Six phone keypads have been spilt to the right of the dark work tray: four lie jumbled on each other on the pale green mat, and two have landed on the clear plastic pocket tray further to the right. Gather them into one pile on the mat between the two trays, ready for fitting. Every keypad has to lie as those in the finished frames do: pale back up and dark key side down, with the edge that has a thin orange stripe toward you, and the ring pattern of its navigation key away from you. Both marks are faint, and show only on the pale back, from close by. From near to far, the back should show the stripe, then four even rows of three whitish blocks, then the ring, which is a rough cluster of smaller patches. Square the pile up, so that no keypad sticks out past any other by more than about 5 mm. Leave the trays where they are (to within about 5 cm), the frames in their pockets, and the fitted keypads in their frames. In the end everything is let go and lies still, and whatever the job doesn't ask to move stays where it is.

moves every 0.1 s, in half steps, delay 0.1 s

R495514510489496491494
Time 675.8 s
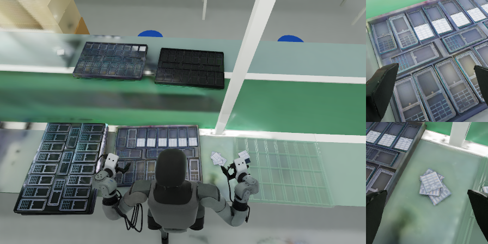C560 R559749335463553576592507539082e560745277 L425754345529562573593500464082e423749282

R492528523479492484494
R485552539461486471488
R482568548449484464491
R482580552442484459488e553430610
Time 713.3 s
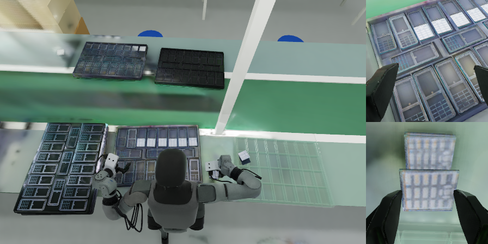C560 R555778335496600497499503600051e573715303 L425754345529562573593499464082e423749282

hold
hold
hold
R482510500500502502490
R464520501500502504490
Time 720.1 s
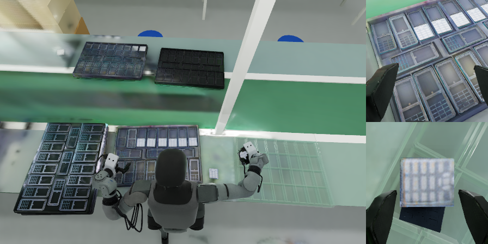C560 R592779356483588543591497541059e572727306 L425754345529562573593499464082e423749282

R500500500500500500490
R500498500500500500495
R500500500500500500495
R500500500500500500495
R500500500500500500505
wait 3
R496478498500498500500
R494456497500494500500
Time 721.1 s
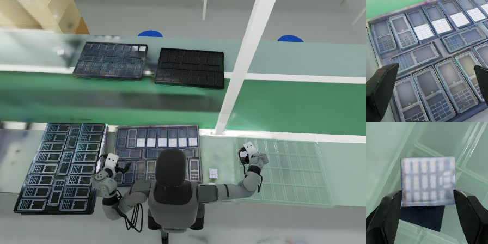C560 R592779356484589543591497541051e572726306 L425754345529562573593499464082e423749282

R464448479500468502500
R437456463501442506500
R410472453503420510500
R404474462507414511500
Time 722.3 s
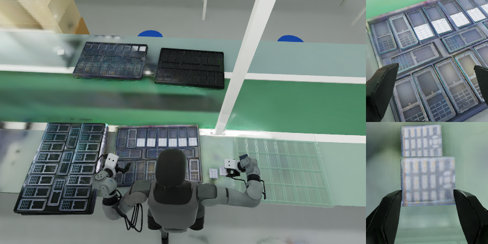C560 R565778335448585501506502600051e574722295 L425754345529562573593499464082e423749282

R496502496
hold
hold
hold
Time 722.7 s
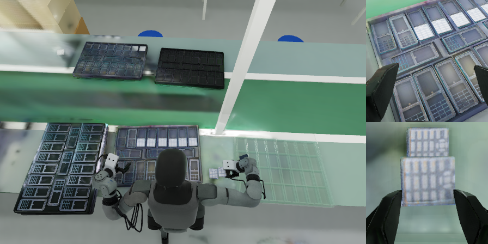C560 R564778335448586499502502600051e574722295 L425754345529562573593499464082e423749282

hold
R484506499
R466512501
R448518502
R438520505
R450526504
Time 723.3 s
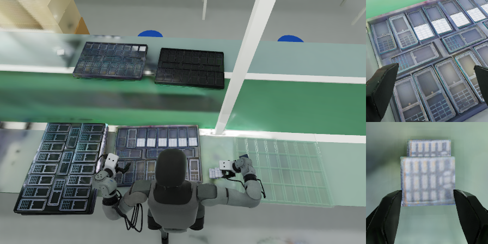C560 R558780335448585498502503600051e574722295 L425754345529562573593499464082e423749282

R466530503500502498500
R486526499
R494518499
R498510500
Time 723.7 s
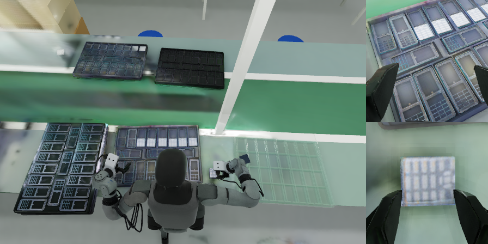C560 R552785335449586498503503600051e573725295 L425754345529562573593499464082e423749282

R498504502
hold
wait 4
R500500504
hold
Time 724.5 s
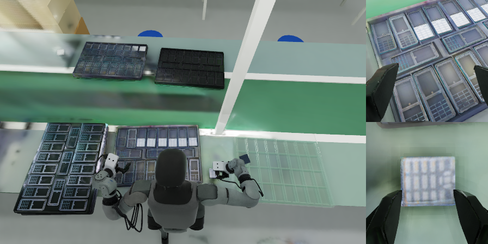C560 R552785335449586499503503600051e573726295 L425754345529562573593499464082e423749282

hold
R500502498500498500514
R500500500500498500513
R500500500500500500508
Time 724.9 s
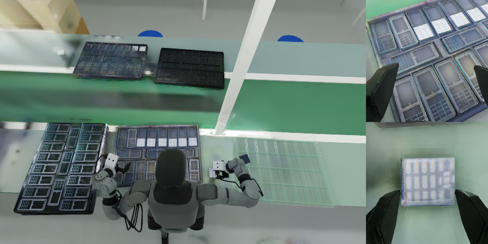C560 R552785336449586499503503600059e573726295 L425754345529562573593499464082e423749282

hold
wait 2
R504478500
R510456499500498498500
R542434519500492480500
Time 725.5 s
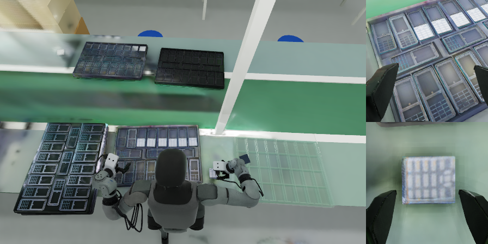C560 R553784335450586499503503600063e573724296 L425754345529562573593499464082e423749282

R567426539501486462500
R595434552499482444500
R615450555498482434500
R629478549494482424500
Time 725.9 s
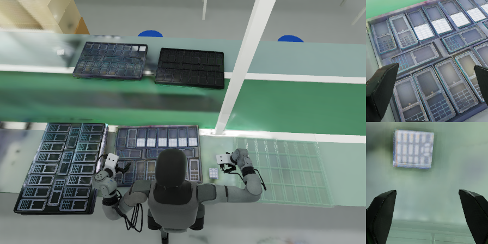C560 R563770343470595496492501600063e573717300 L425754345529562573593499464082e423749282

R636498547493482420500
R636518543491482420500
R636524541492482422500
R607522529491486439500e484510544
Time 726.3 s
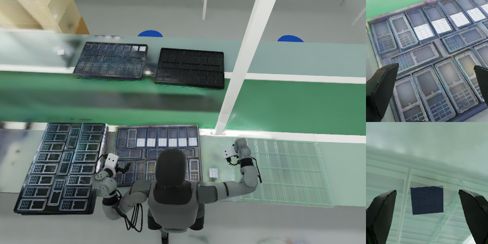C560 R582769354514599495481508598063e572721310 L425754345529562573593499464082e423749282

R582516519494488454500e489502533
R548510504496494474500
R526506500497498486500
R510498503
